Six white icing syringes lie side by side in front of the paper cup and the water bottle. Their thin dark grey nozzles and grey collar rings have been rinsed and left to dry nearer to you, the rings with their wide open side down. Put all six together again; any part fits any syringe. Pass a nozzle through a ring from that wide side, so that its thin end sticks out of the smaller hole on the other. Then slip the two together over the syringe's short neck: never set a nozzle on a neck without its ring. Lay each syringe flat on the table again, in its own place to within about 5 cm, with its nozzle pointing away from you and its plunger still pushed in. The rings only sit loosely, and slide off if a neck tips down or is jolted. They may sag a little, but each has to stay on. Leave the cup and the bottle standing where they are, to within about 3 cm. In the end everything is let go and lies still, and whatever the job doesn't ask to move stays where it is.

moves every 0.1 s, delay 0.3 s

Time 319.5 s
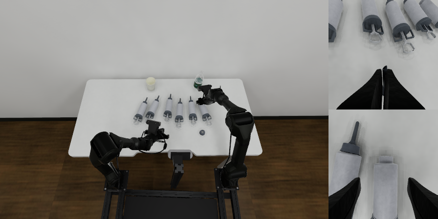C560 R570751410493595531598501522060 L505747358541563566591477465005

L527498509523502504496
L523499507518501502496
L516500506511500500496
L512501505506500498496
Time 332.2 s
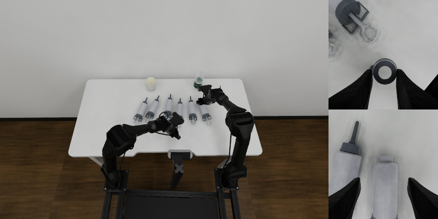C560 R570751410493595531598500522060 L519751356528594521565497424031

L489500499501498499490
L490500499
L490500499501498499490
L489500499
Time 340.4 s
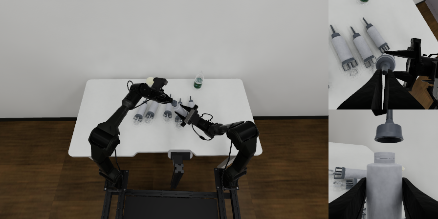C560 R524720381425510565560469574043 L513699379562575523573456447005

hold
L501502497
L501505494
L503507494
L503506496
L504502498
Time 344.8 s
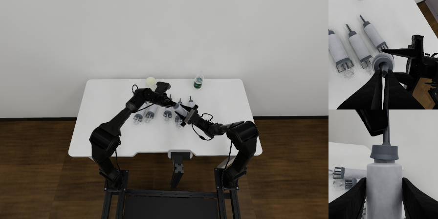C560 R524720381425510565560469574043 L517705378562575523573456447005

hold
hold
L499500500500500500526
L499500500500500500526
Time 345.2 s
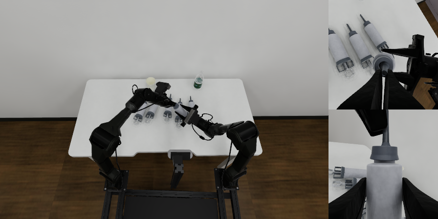C560 R524720381425510565560469574043 L517705378562575523573456448005

L493497495501500500518
R500503499 L487490490
R500504499 L475491489504497501540
R500504499 L467491490506494502540
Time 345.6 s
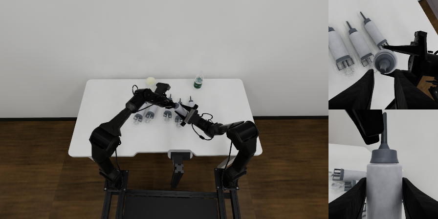C560 R524719381425508565560469574043 L516707377561576522573456448029

R509505504496504497490 L463500500509491505537
R517507510493508494490 L464507510512489506518
R527510516489513491490 L464511517514487507507
R534512521486517490490 L463513519514487507500
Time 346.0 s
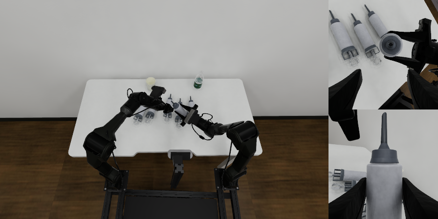C560 R524719381425509565560469574043 L507707371557578525576460449072

R538514524484519490490 L463512520514487508500
R539515524483519491490 L462512521515488508500
R529512518487514494490 L473504517512491505500
R528512516487513495490 L473504517512492504500
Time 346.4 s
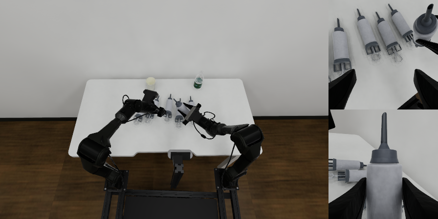C560 R532722386436525573566470569043 L495715374545581539586474455079

R529513517486514495490 L471505517513492504500
R525511515488513496490 L475503516512493504500
R527513516486514497490 L473505517512494505500
R529515516485515497490 L471506518512494505500
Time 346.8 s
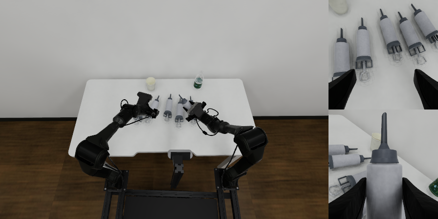C560 R540725391449539576574474563043 L485721377534580549591485461079

R525512513487512498490 L477503516511495503500
R527516513485513498490 L481501514509495502500
R529521515482514498490 L484499513509496501500
R533526517479516497490 L490497511507497500500
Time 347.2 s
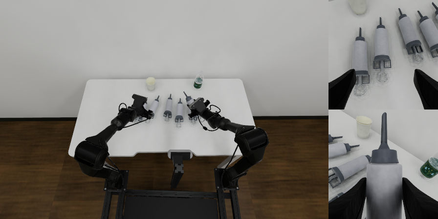C560 R547728396461551577581479555043 L475727380525578557594495465079

R534529517478517497490 L495495509506498500500
R534531515478517498490 L500493508505499499500
R533530514478515499490 L501492507504499499500
R524523508483511500490 L501493507504500498500
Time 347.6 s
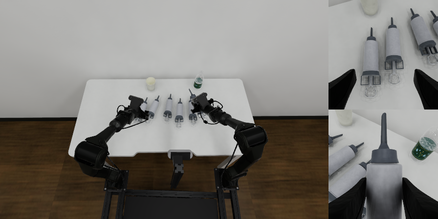C560 R555733402474565571589487544043 L471729382522576561595499468079

R520521506485509501490 L502493506503500498500
R517519505487508501490 L502493506503500499500
R517519505488508500490 L501495504
R516517504489507500490 L501496503
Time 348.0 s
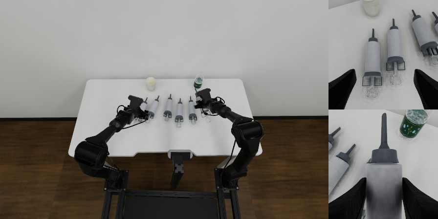C560 R563740406483577561594494534043 L471728383522575562595499467079

R512514502491506501490 L501496503
R511512501492505500490 L501497502
R510512501493505501490 L500498501
R510512501492505501490
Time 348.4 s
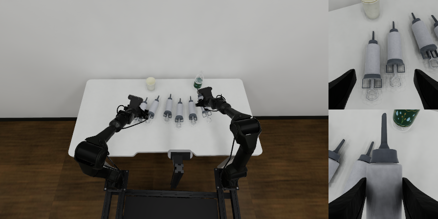C560 R567743409487583555596497528043 L471727383522574563595499469079

R511512501492505501490
R511512500492505501490
R509510499494504501490
R507509498495503500490
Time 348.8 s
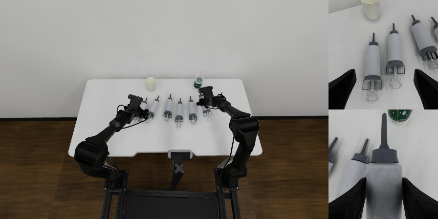C560 R569745410488585551597499525043 L471727384522574563595499469079

R505507498496502500490
R504506498497501500490
R504506497497501500490
R504506497
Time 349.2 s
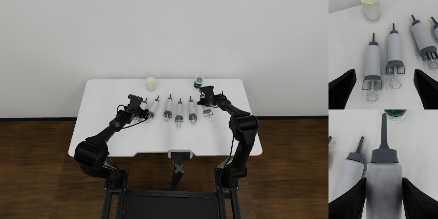C560 R570747410489587548598500522043 L471727384522574563595499469079

R503505498
R502503498
hold
hold
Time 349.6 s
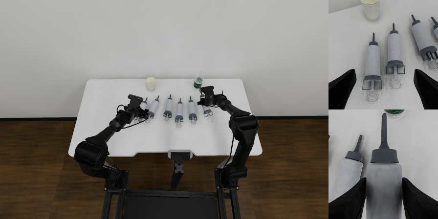C560 R571748410490588547598500522043 L471727384522574563595499469079

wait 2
R500511500497500499490
R500522500493500498490
R500534500489500498490
R500539499487500497490
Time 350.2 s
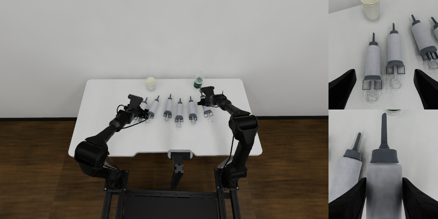C560 R571749410490588546598500521043 L471727384522574563595499469079

R500533499489500497490
R500524499492500498490
R500516499495499498490
R500512500497499498490
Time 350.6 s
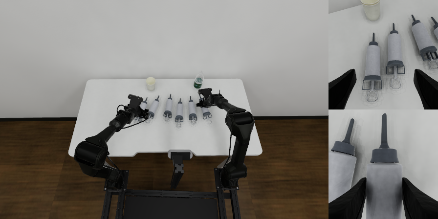C560 R571760410492594534598501520043 L471727384522574563595499469079

R500508500
R500504499
R500503498
R500503498
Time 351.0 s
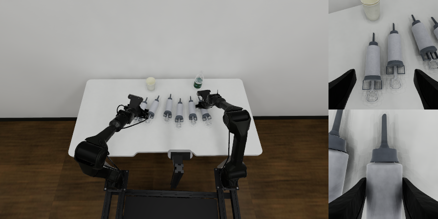C560 R571764410493595530598501520043 L471727384522574563595499469079

R499503498
R499504498
R499504498
R500504498
R500503498499500500519
R500503498499500500519
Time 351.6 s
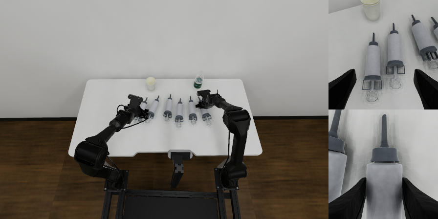C560 R571764410493595530598500520043 L471727384522574563595499469079

R500486499499500500513
R500466500501500501500
R498446491505500502519
R496431484511499503519
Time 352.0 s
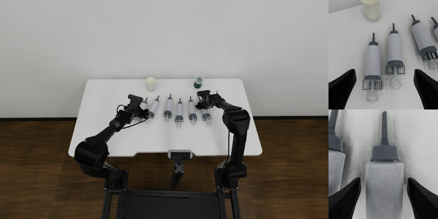C560 R571766409494596529598500520060 L471727384522574563595499469079

R494433468516499505510
R491440456520498506500
R490446453524498507500
R489447455526497508500
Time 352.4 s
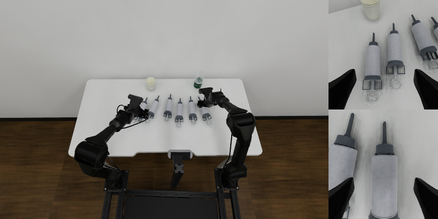C560 R572748404492593535598500521079 L471727384522574563595499469079

R491453464524498508500
R492460472521498507500
R494474486514499505500
R496484496509500504500
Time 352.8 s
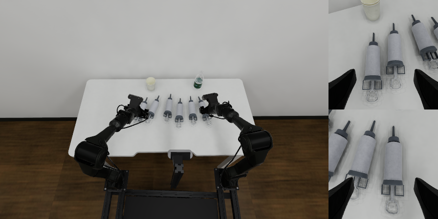C560 R569733387485582555597501524079 L471727384522574563595499469079

R498490501505500503500
R498492502504500502500
R498492502504500501500
R499492502503500501500
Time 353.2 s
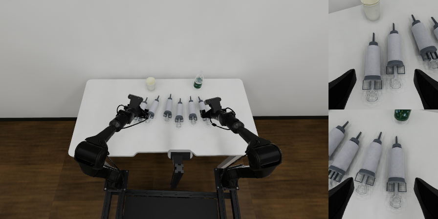C560 R568728383482576563597502525079 L471727384522574563595499469079

R499493501
R499496501
R500498501
hold
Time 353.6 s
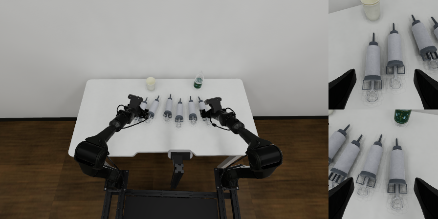C560 R568727384481574564597502525079 L471727384522574563595499469079

hold
hold
hold
hold
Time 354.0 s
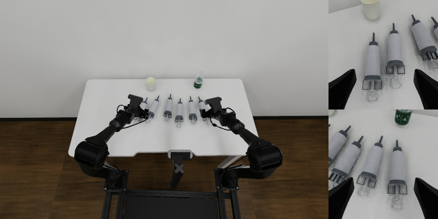C560 R568726384481574564597502526079 L471727384522574563595499469079

hold
hold
hold
hold
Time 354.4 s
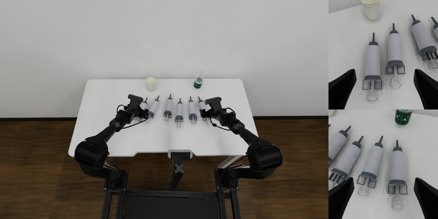C560 R568726384481574564597502526079 L471727384522574563595499469079

hold
hold
hold
hold
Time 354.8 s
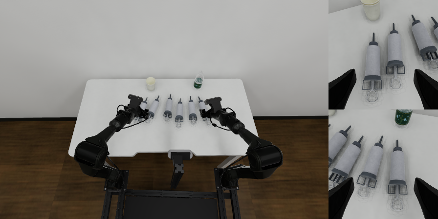C560 R568726384481574564597502526079 L471727384522574563595499469079

hold
hold
hold
hold
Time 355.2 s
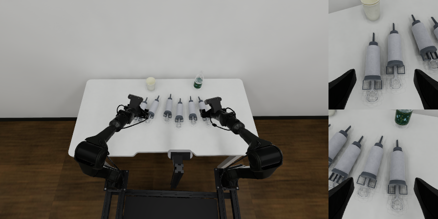C560 R568726384481574564597502526079 L471727384522574563595499469079

done
